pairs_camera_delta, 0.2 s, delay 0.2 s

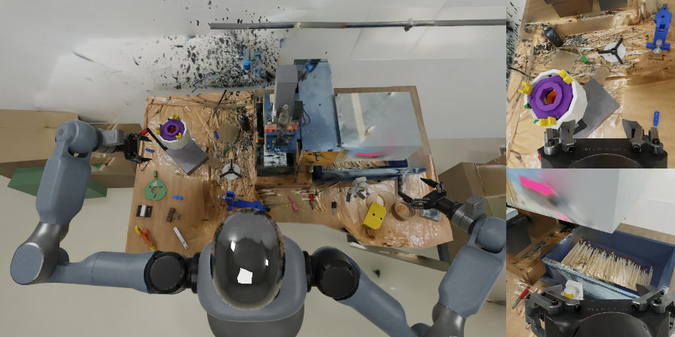R 567 61 1040, -40 -43 81, 87 -46 18, 103. L -392 -69 1094, 39 8 92, 7 99 -11, 68. Camera 1283, -1 -36 -93

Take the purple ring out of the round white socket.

L: position x=+6 y=-21 z=+4 rotation rx=-0.7 ry=-1.3 rz=+8.0 grip=-1
